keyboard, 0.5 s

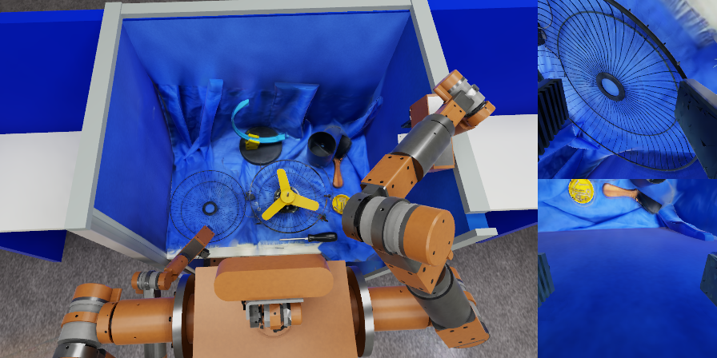R 358 761 402, 1 95 30, -6 -30 95, 88. L -223 1148 251, 16 80 58, -66 52 -53, 62. Camera 1238, 0 93 37, 100 0 0

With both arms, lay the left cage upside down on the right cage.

L> a40 f6 s23 k2 q16 l6
